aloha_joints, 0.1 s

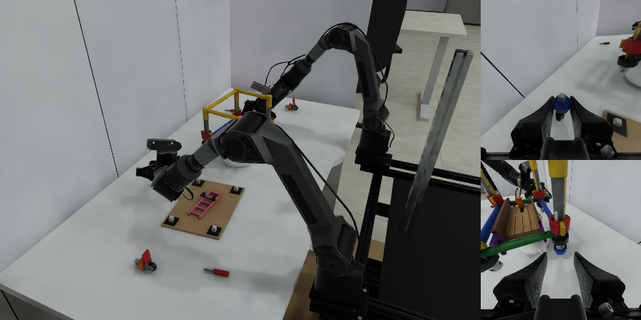R joints -7 114 -56 -91 -57 42, 405 -182 71, 42 79 -44, 88 -48 -1, 47. L joints 0 124 -74 76 -46 -35, 512 154 66, 60 -70 -38, -79 -58 -17, 27. Camera -31 842 643, 34 -77 -55, -91 -41 0
[-0.007, 2.155, -1.288, 1.324, -0.811, -0.612, 0.27, -0.118, 1.983, -0.971, -1.596, -1.002, 0.732, 0.47]

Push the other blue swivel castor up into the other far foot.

[-0.044, 2.199, -1.305, 1.401, -0.925, -0.664, 0.17, -0.118, 1.983, -0.971, -1.596, -1.002, 0.732, 0.48]
